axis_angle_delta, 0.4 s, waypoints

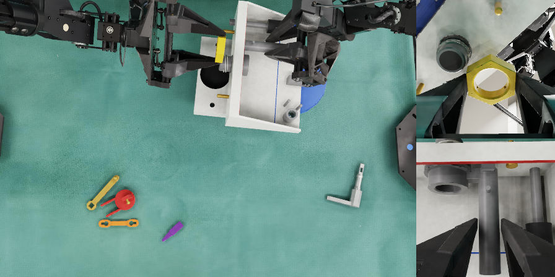R 151 -110 138, 8 68 -73, 99 -12 -1, 17. L 133 -14 172, -9 -100 -2, 70 -7 71, 42. Camera -143 22 801, 20 -4 -98, 2 -100 4

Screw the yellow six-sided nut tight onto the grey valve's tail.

right gripper: 0.0
left position: -0.1 1.6 -0.4; rotation: -0.09 -1.00 -0.01 19.3; gripper: 0.0
